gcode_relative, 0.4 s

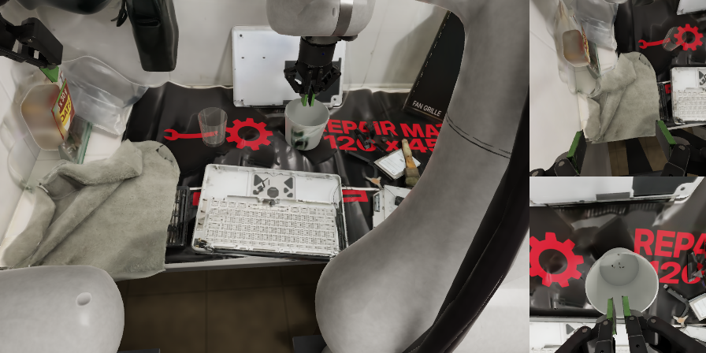R 581 -213 137, 0 0 -100, 8 -100 0, 13. L 345 269 371, 43 -1 -90, -2 -100 0, 87. Camera -125 -5 694, 64 -11 -76, -10 -99 6

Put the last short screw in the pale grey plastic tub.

T1 G91 G1 X-43.0 Y56.8 Z50.0 A0.2 B0.1 C-3.3 S13.3
T2 G91 G1 X0.0 Y0.0 Z0.0 A0.0 B0.0 C0.0 S87.4
